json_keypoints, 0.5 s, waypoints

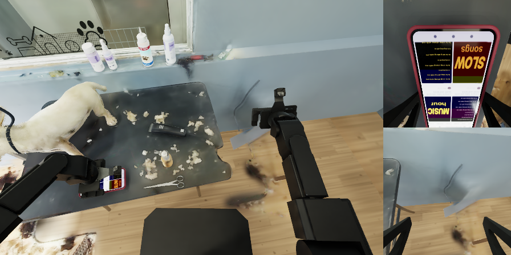R 598 -259 180, 82 -6 -56, 1 -99 12, 99. L 356 371 38, -1 -1 -100, -98 -21 1, 82. Base. Camera 217 26 709, 50 0 -87, 1 -100 0
{"right": {"points": [499.5, -252.2, 247.7, 597.5, -200.3, 172.6, 598.9, -318.4, 187.3]}, "left": {"points": [357.2, 371.8, 158.3, 306.4, 360.1, 38.9, 405.7, 381.7, 37.8]}, "base": [0.0, 0.0, 0.000]}

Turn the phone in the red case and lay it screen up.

{"left": {"points": [356.6, 375.7, 160.3, 324.0, 368.4, 41.0, 384.0, 381.4, 39.6]}, "base": [-0.1, 0.1, 0.001]}
